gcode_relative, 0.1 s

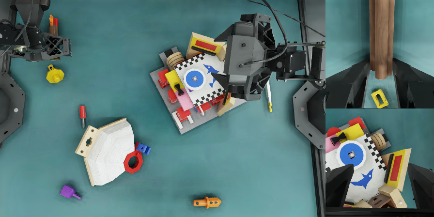R 68 -113 236, 32 59 -74, 93 -5 36, 63. L 166 313 15, 25 2 -97, 5 -100 -1, 23. Camera -158 14 784, 21 -3 -98, 0 -100 3

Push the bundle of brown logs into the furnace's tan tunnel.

T1 G91 G1 X1.9 Y-9.9 Z6.7 A0.7 B0.0 C-0.5 S63.1
T2 G91 G1 X-0.1 Y-0.1 Z10.9 A0.2 B0.1 C-0.3 S0.0
